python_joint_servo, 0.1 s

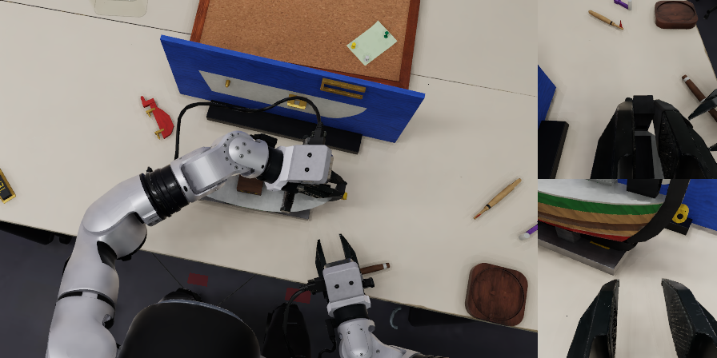R joints -36 -73 100 -25 38 -33 -51, 236 -123 51, 88 36 -30, 41 -91 11, 31. L joints -69 22 -53 20 -39 26 -43, 309 -113 118, 2 -88 -48, -100 -1 -2, 13. Camera 82 -54 940, 26 5 -96, 20 -98 0
right.servo_j([-0.634, -1.279, 1.739, -0.439, 0.661, -0.577, -0.896])
right.gripper.move(0.031)
left.servo_j([-1.211, 0.383, -0.923, 0.355, -0.679, 0.451, -0.749])
left.gripper.move(0.013)

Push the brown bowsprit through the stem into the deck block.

right.servo_j([-0.770, -1.487, 1.803, -0.365, 0.747, -0.593, -0.427])
left.gripper.move(0.000)
